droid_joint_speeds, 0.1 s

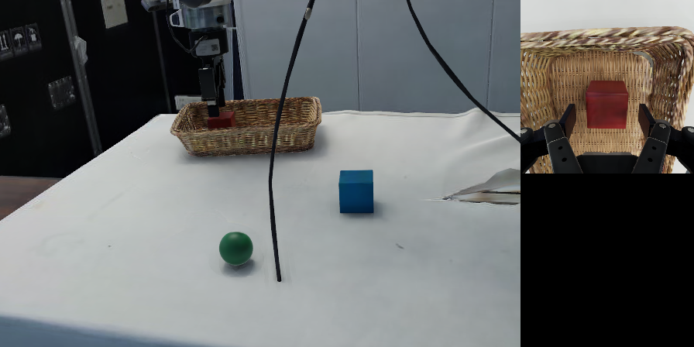R joints -17 52 -8 -73 8 124 -39, 691 -282 70, -1 1 -100, 20 -98 -1, 72. Camera 244 770 388, 31 -87 -38, -95 -29 -9

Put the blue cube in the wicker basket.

[0.09, -0.44, -0.04, -0.50, -0.02, 0.10, 0.05, 0.00]
